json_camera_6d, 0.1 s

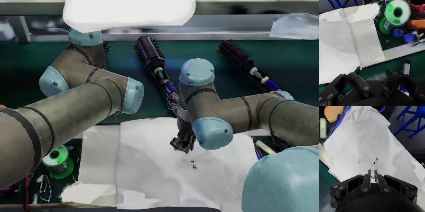R 81 120 977, -1 63 78, -71 54 -45, 14. L -177 25 1023, -2 62 78, -96 -22 15, 87. Camera 880, 1 -62 -78
{"right": {"position": [0.081, 0.120, 0.977], "rotation": [0.705, 0.556, -0.439, -0.709, 0.543, -0.450], "gripper": 0.014}, "left": {"position": [-0.177, 0.025, 1.023], "rotation": [-0.266, 0.751, -0.605, -0.964, -0.219, 0.152], "gripper": 0.087}}

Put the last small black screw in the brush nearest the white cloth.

{"right": {"position": [0.083, 0.133, 0.971], "rotation": [0.723, 0.545, -0.425, -0.691, 0.557, -0.461], "gripper": 0.014}, "left": {"position": [-0.177, 0.025, 1.023], "rotation": [-0.265, 0.752, -0.604, -0.964, -0.218, 0.151], "gripper": 0.088}}
